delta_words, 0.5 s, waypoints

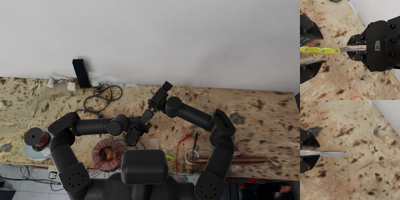R 28 1109 516, -13 97 18, 81 21 -54, 16. L -26 1073 422, 20 78 59, 81 21 -54, 45. Camera 1282, 0 89 47, 100 -1 0

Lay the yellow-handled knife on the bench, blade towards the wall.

R left 2 tipaway 0 close 16 L right 8 down 39 away 25 tipnear 1 tipleft 1 open 1
